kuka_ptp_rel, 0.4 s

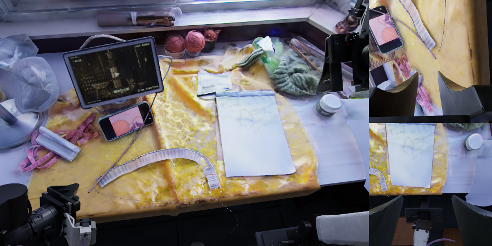R joints -11 85 111 -87 -6 -9, 275 -373 311, 50 1 -86, -1 -100 -2, 87. L joints -16 25 17 -38 23 90, 184 241 75, 50 -56 -66, -69 20 -70, 34. Camera 1 0 711, 49 -8 -87, -13 -99 2

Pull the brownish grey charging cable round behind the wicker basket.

L: PTP_REL {A1 -0.65, A2 -0.14, A3 -1.31, A4 0.89, A5 0.35, A6 1.99}
L: GRIP(33.7)
